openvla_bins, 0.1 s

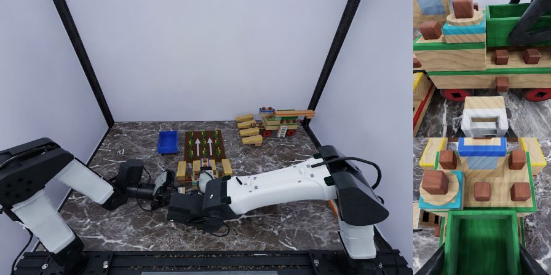R 0 187 618, -4 0 100, 100 -4 4, 52. L -99 208 677, 94 21 28, 8 66 -75, 31. Camera 660, -1 -76 -65

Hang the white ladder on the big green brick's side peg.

128 128 128 128 128 128 30 128 128 127 128 128 128 0
